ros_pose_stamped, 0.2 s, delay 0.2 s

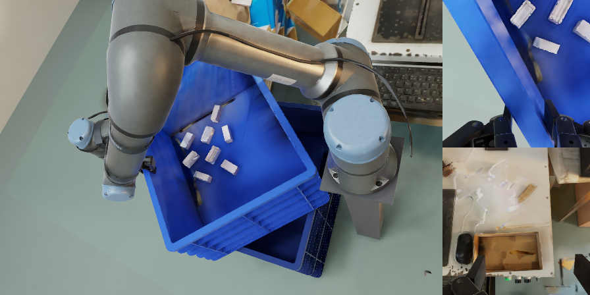R 377 -303 417, 46 1 -89, 2 -100 0, 87. L -120 894 -61, 0 0 -100, 25 -97 0, 35. Camera -282 156 864, 26 46 -85, 30 -87 -38
right_pose: {position: {x: 0.3766, y: -0.3028, z: 0.4170}, orientation: {x: -0.971, y: -0.008, z: -0.239, w: 0.001}}
right_gripper: {position: 0.0874}
left_pose: {position: {x: -0.1203, y: 0.8939, z: -0.0610}, orientation: {x: 0.992, y: 0.127, z: -0.001, w: 0.002}}
left_gripper: {position: 0.0351}

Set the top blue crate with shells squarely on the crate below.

left_pose: {position: {x: -0.0966, y: 0.9068, z: -0.0594}, orientation: {x: 0.999, y: 0.050, z: 0.000, w: 0.000}}
left_gripper: {position: 0.0001}
